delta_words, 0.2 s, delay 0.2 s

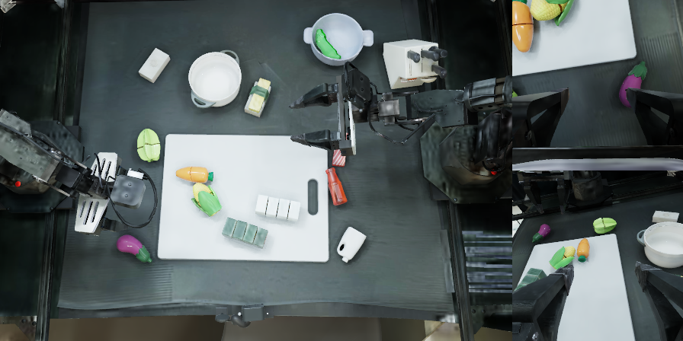R 68 873 318, -97 24 -1, 3 16 99, 61. L -258 951 165, 38 91 -17, -18 -11 -98, 61. Camera 1048, -1 97 25, 100 1 0

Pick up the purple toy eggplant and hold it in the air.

R left 15 up 9 near 11 tipaway 4 ccw 2 tipleft 7 L left 19 down 11 near 36 tipaway 4 cw 9 tipleft 7
